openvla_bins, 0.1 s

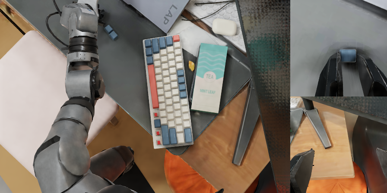R 200 247 750, 64 -61 46, 72 68 -11, 80. L -131 -234 924, 17 -31 94, 95 31 -7, 21. Camera 878, 0 -19 -98

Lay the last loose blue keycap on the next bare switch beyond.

128 128 128 128 128 128 255 127 128 128 127 128 128 43
